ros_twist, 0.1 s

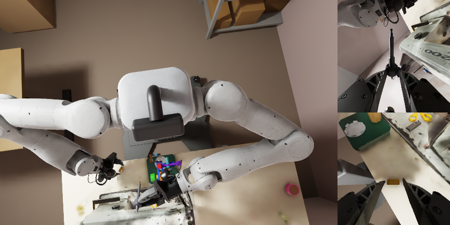R 211 -249 7, 28 40 -87, 81 -58 -1, 50. L 310 -118 299, 29 -96 -6, 63 24 -74, 28. Camera 113 18 1047, -16 2 -99, 14 99 0

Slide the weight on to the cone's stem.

right_twist: {linear: {x: 0.001, y: -0.001, z: -0.006}, angular: {x: 0.00, y: 0.00, z: 0.00}}
right_gripper: {position: 0.049}
left_twist: {linear: {x: 0.000, y: 0.000, z: 0.000}, angular: {x: 0.00, y: 0.00, z: 0.00}}
left_gripper: {position: 0.000}
